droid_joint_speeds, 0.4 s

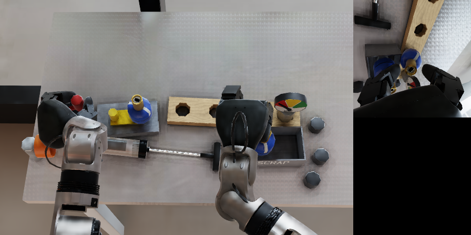R joints -22 -14 51 9 -89 60 10, 336 -99 93, 45 -22 -87, 89 24 39, 38, tips -13 59 129, -14 106 127, -47 42 59. L joints -29 10 1 17 -10 55 55, 378 219 74, 72 -27 -64, 34 94 -1, 21, tips 6 70 123, 7 98 130, 45 42 56. Camera 8 -4 865, 39 4 -92, 2 -100 -3

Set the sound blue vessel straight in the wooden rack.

[0.00, 0.04, -0.06, 0.13, 0.12, -0.06, -0.18, 0.56, 0.000, 0.000, 0.000, 0.000, 0.000, 0.000, 0.000, 0.000, 0.000, 0.00, 0.00, 0.00, 0.00, 0.00, 0.00, 0.00, 0.95, 0.000, 0.000, 0.000, 0.000, 0.000, 0.000, 0.000, 0.000, 0.000]
